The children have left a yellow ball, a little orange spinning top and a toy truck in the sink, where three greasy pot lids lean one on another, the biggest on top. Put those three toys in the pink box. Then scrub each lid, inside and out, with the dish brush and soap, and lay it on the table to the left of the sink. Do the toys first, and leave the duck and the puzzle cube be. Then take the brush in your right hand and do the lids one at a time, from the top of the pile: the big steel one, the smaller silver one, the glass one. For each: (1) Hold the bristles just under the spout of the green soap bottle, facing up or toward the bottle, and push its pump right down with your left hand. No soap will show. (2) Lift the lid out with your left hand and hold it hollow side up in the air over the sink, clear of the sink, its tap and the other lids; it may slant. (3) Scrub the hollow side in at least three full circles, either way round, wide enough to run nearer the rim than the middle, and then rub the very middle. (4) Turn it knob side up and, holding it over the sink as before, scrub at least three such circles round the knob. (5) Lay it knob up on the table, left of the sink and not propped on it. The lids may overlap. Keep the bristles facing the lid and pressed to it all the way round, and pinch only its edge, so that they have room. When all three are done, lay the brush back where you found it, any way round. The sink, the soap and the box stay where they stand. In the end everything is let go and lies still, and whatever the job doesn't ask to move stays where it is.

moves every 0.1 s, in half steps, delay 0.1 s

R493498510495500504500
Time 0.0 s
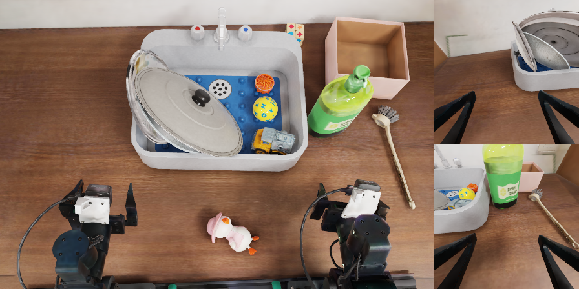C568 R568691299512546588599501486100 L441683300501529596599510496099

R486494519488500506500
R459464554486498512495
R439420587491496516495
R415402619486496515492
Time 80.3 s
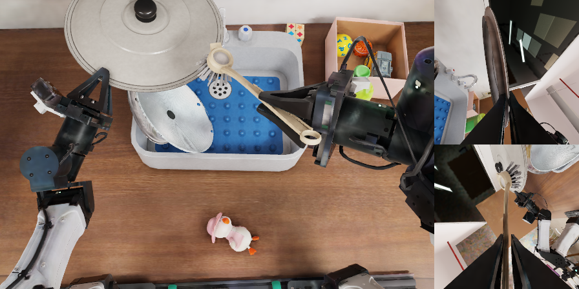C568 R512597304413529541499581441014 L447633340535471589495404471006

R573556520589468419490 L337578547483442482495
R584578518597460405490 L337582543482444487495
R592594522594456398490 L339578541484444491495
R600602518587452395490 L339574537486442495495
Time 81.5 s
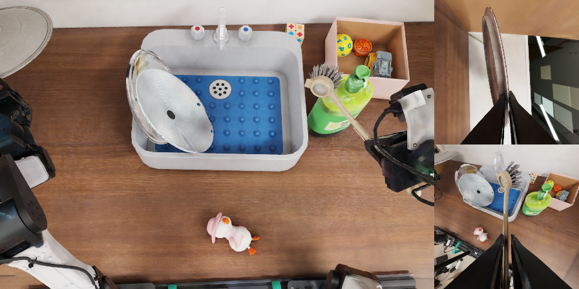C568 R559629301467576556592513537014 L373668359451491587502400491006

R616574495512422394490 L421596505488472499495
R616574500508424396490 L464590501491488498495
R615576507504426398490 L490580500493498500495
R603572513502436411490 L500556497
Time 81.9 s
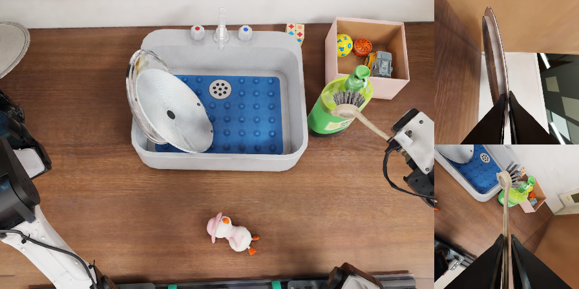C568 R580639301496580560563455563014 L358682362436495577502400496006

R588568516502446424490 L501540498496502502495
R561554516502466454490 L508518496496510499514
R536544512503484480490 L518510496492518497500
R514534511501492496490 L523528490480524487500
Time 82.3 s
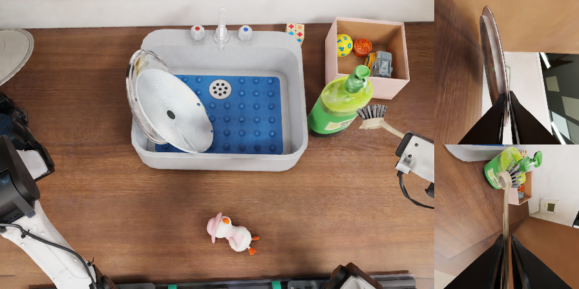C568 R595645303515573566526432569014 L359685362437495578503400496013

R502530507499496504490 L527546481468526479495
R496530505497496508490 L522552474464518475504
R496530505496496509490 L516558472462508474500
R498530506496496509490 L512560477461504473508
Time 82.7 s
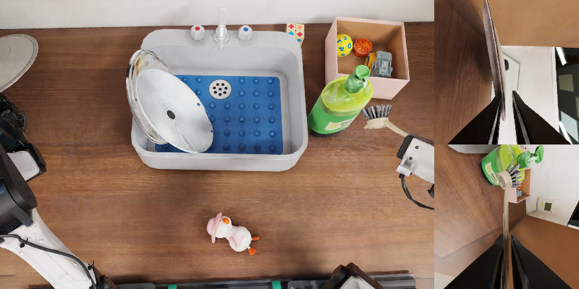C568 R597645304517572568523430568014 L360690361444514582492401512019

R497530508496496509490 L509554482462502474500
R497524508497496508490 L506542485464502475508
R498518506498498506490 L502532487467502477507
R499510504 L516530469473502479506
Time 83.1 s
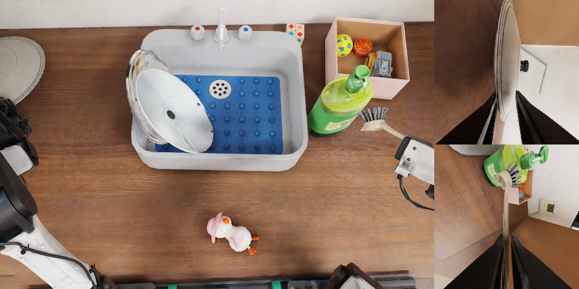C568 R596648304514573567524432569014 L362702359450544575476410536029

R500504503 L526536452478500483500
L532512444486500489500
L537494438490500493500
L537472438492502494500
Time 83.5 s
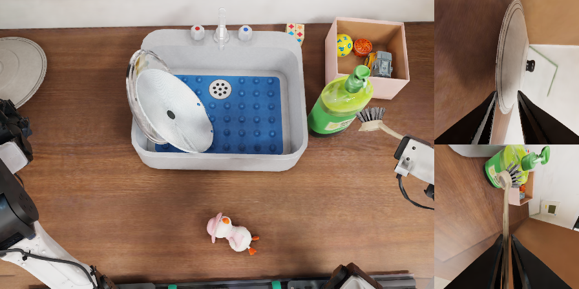C568 R596649304513573567524432570014 L363703357453553571471415544034

L535458441492502491500
L550462440488506493500
L566466439485510496500
L604470448484524508500
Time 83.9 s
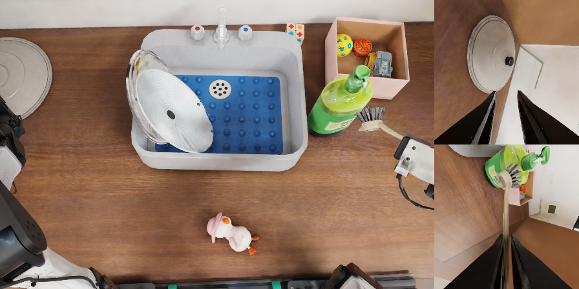C568 R596649304513573567524432570014 L367686350452551572472414542034

L637470461482536521500
L671472476480548533495
L678474479480552540495
L676478480482552544494
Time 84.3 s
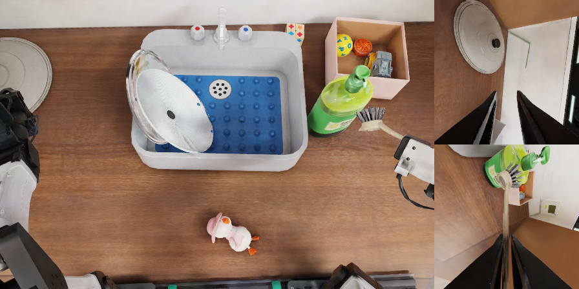C568 R596649304513573567524432570014 L389669348460543581493410544031

L672482482482552547500
L670484483485552549495
L669486485489552552500
L669484485493552552495
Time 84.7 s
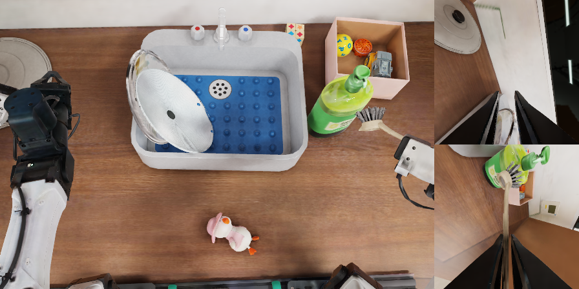C568 R596649304513573567524432570014 L420652349476530592528411536024

L669482485493554555500
L672488487495554556500
L676482490499556557500
L682494492501556558494
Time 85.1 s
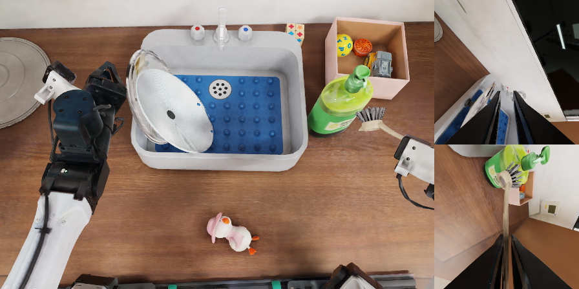C568 R596649304513573567524432570014 L451642347501522598558420518020

L684510496501556561494
L688526497502556564494
L691534496506558565500
L694530492513558562500
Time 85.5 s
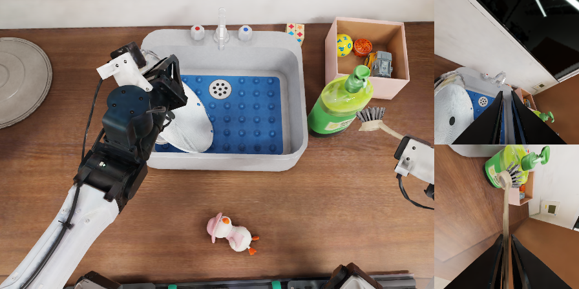C568 R596649304513573567524432570014 L483634346527517595577437489013

L698528490517560560500
L702538488517560560500
L705548487517560560500
L704556486521558558495
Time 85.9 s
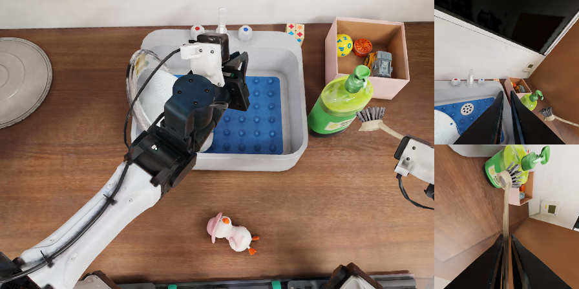C568 R596649304513573567524432570014 L511630344547514587582458462012

L705560484524558558495
L700560484525556556500
L699554482527556553500
R498496503 L648572489514538541495
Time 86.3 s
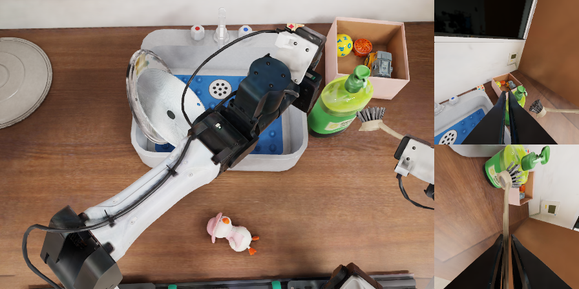C568 R596649304513573567524432570014 L548628343569516571573487433005

R496492509500500503490 L598592496500522530495
R497492508 L549598502492510524500
R498490506 L528586503490506520500
R495488504 L520576500490506517500
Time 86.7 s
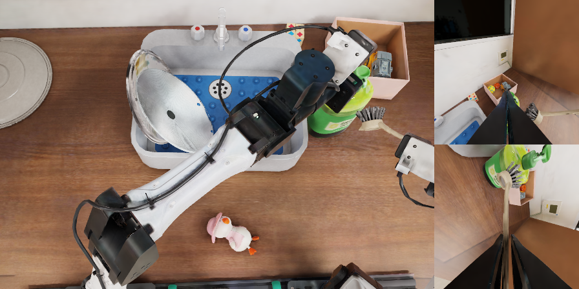C568 R597649305512574566525433570014 L562630342574518565566498425000

R495486504 L518570499491506516500
R495488504 L520576497491506516500
R495488504 L520582497491506516500
R494492501 L517574498490506513500
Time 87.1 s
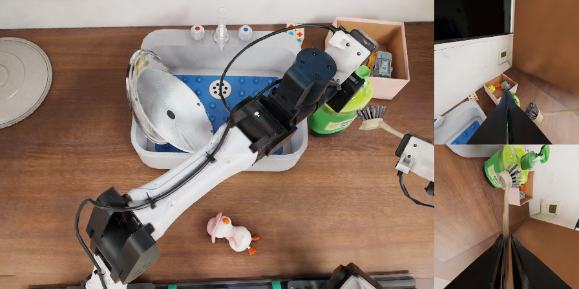C568 R597649305512574566525433570014 L562631343574520564566499425000

R497494500 L512556494492504511500
L505538494494502508500
L502522494
L500514497
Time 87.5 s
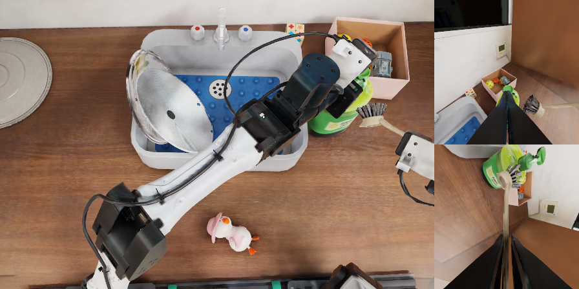C568 R596647306513573567525432569014 L564638342574525562564499423000

L499506502
hold
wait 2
R494502505 L505510506
R490504510 L513522512499500502500
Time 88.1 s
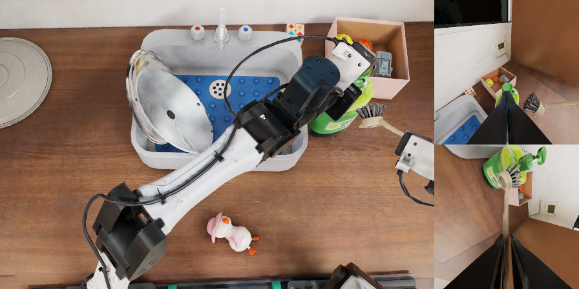C568 R596648305512573567525432569014 L564639342574526562564499423000

R488504523502502497490 L529528525
R490504533503506492490 L541522536501500498500
R490506530505502494490 L541508536504500495500
R492514521502500497490 L537500531506500492500
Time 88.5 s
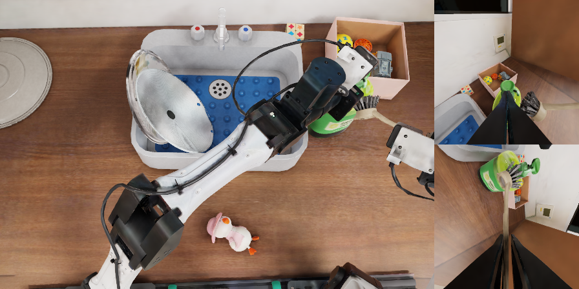C568 R593646310513571569521430568014 L569649346573530561564499423000

R497520510 L523518520504500495500
R499522502 L513540512501500498500
R501522498 L505556506
R501522498 L503578502
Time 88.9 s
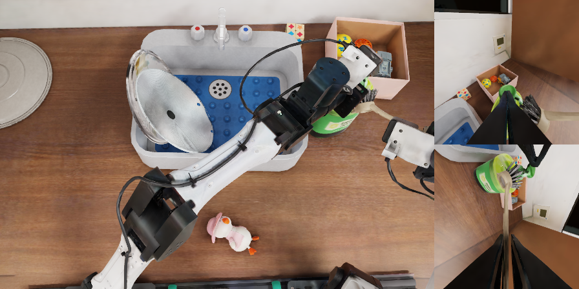C568 R592645312514569571520428567014 L572651349574526562564499423000

R501522498 L499594502494500508500
R501522498 L497608500492500511500
R501516498 L497604500490500513500
R500508500 L497600500488500513500
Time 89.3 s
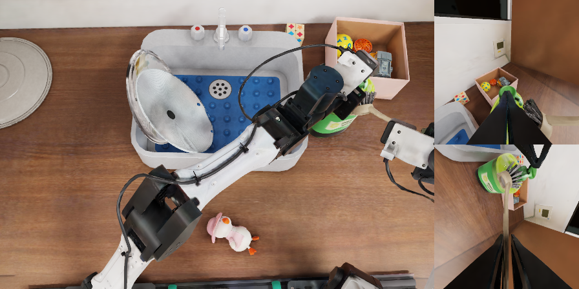C568 R592647312513571570520429568014 L573653349576520562564499423000

L497596500486500515500
L496596499485500516500
L496594499485500516500
L496594499485500516500
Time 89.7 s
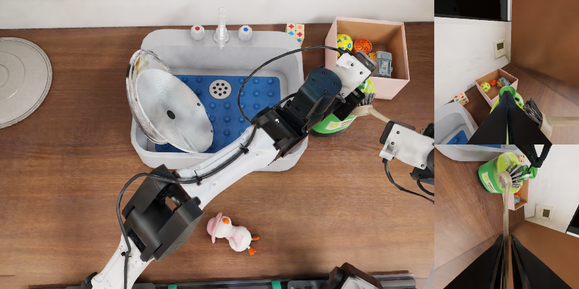C568 R592648312514571569521429568014 L573653349576519563564499423000

L496564499488500513500
L496534499490500510500
L494488498494500508500
L491446496496500505500
R502496497 L475426494493492500514
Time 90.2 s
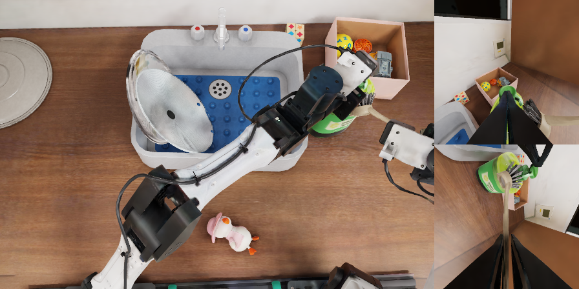C568 R592648312514571570520429568014 L573652349575520562564499423000

R504494495501500498490 L462416494488486496506
R506488485504498498490 L424434488477470490500
R508482473506496499490 L392438481470456483500
R496476469499506524490 L346444474466442475507
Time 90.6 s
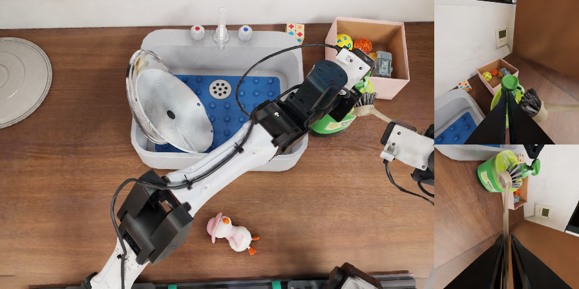C568 R592648312514570570521429567014 L569654347571534562567496425003

R477472470493514550490 L320452477463430469507
R444442485494532581490 L311466478463426469509
R416422494496550602490 L309478481466424469506
R404416505496570615490 L313484482470426467508
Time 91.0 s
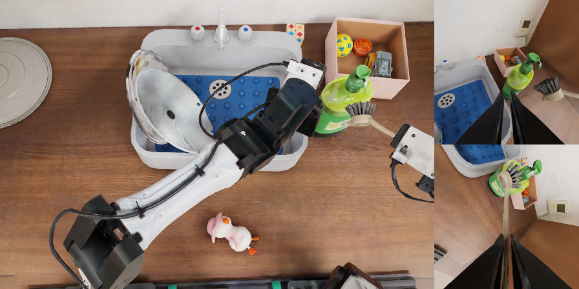C568 R588644304503579562546444569014 L543655338552547571585478453012

R400418512494584621490 L318488475473428467506
R406420519490592623490 L325490470474428468508
R409422521486596625490 L329494468477430468506
R412418526484596624490 L331498468479430469508
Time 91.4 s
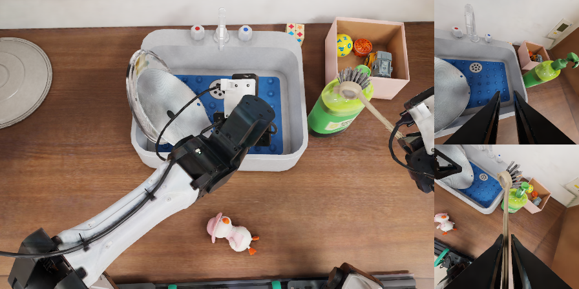C568 R573632305483577561589485543014 L516660332532559575593465488023

R415416526480594626490 L332504463480430470506
R418412526476592625490 L333508462482430471508
R421408528473588625490 L336512459481430473506
R427406530472586624490 L351512462482436477506
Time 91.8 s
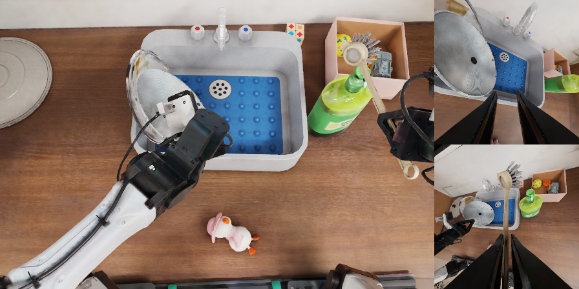C568 R560620309470569566592540499014 L490666324513569571588459524033

R433406529467586623490 L368512465486444479500
R434408528464584623490 L406502474494460485500
R441408531463584625490 L433496482497474490500
R454416531468576611490 L463488492502486494500
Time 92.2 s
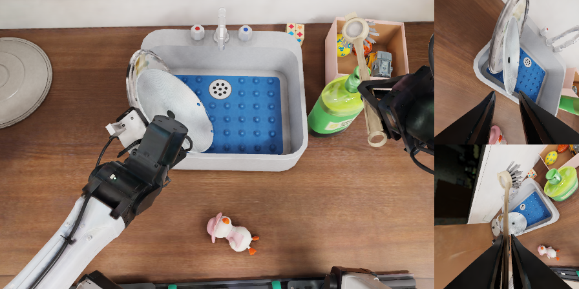C568 R548605314460556572547580463014 L471670319499576565576458549037

R463424529472566599490 L476488495504490495500
R479450522484542561490 L493484500505496496500
R492470514497520528490 L502480504504500498500
R503484510502510507490 L502480504
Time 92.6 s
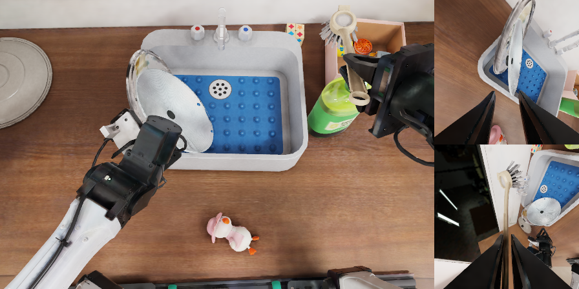C568 R540595317457546577498585448014 L469670318499576564575458551037

R505488506504504501490 L499480504505498496500
R506492505 L497478508507498498500
R506492505 L495478506507498498500
R505492504 L495478506507496498500
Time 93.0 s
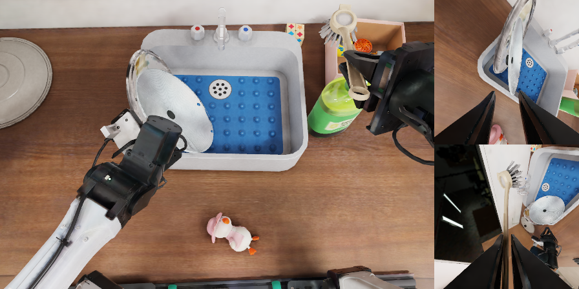C568 R540594318457545578494585447014 L469670318499577564575458551037

R505492504 L495478506507496498500
R505492504 L495478506507496498500
R505492504 L496478505507498498500
R503494502 L498480506507498498500
R502496504 L498484503
L498488503
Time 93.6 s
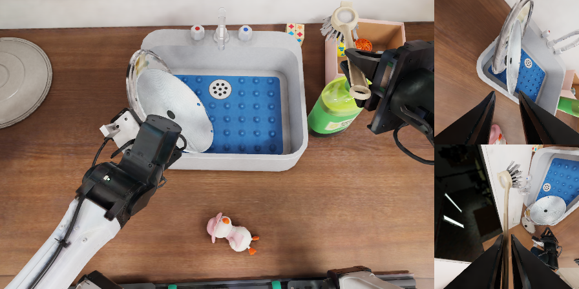C568 R540593318457544579494586448014 L469669319500576565575457551037

L498492503
L499496502
hold
hold
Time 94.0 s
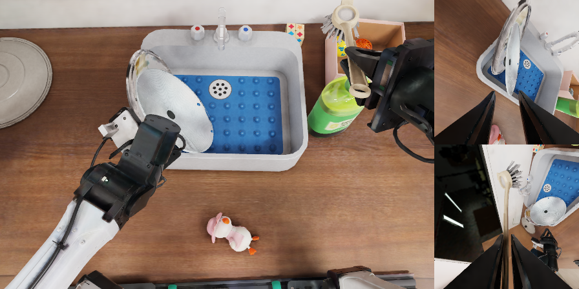C568 R540593318458544579495586449014 L469668319500575566574456550037

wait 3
L498512506497500500500
L498522513
L495544526494502501492
L496570535490504503492
L496590532485506506494
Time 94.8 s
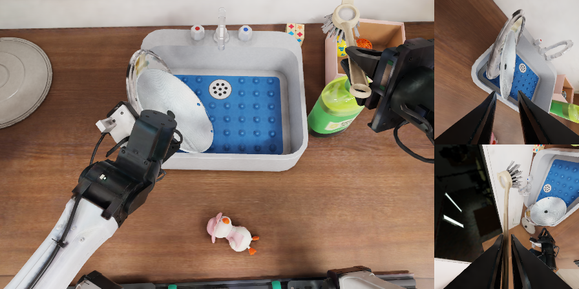C568 R540593318458544579495586449014 L469666324501571570572451549032

L496598525482506507500
L497584518485506506500
L496576512485504506500
L497572500484504505500
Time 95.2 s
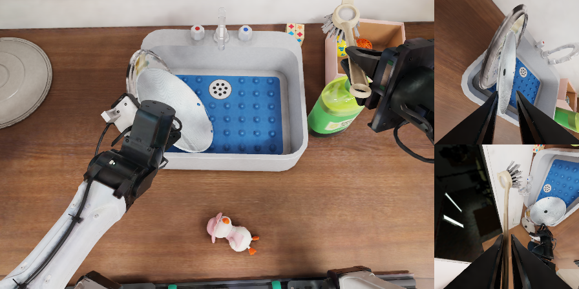C568 R540593318458544579495586449014 L468672331500570571572451549029

L502572494482506504500
L510568487482508501471
L514566485482510501471
L516564482480510500492
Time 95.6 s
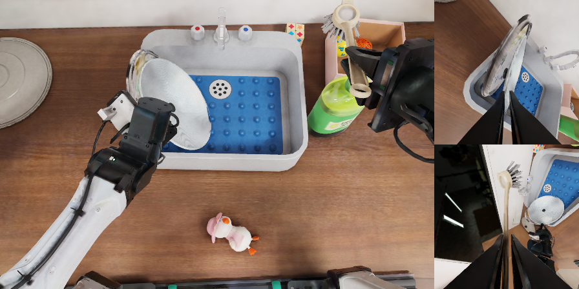C568 R540593318458544579495586449014 L465673333495569572571452551008

L510560480482508501500
L506550482483506502500
L506550482485506504500
L509520492492504501500
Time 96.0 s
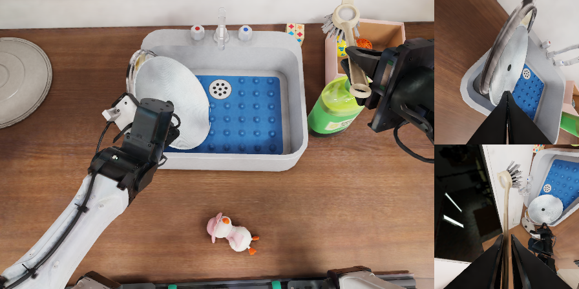C568 R540593318458544579495586449014 L467676333499572570572452551000

L513486500498504499500
L519446504
L528414509505502496500
L535370507512510481500
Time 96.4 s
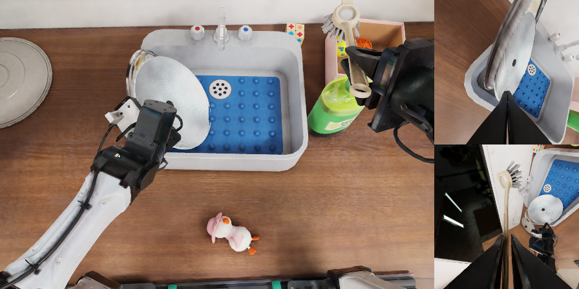C568 R540593318458544579495586449014 L467680330499576565573457553000

L532352494513516467500
R484520508494492501490 L541344473506532442500
R470540517489482502490 L550332457505546421500
R440564533485460504490 L559342469506550406500
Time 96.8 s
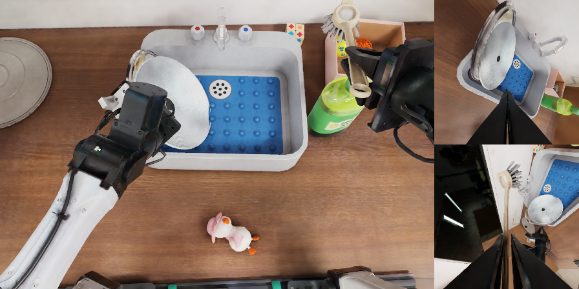C568 R540594319457545579495586449014 L473660328518575564570445546000

R413582542482442507490 L569356482508552400500
R399588547483432510490 L568408509506544409500
R400584542483432512490 L561448529502534418500
R430556533488454509490 L539484532500520447500
